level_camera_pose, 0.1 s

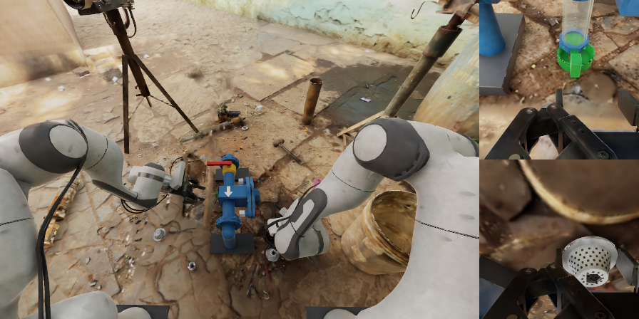R 150 905 210, -24 94 -23, 70 0 -71, 61. L -191 832 469, 82 58 4, 6 -2 -100, 63. Camera 919, 0 76 64, 100 1 0
R537726303476594477570500429061 L452708367582558504506498400063

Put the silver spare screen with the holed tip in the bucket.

R539712303477594475569498427021 L444707360572569507514497401076
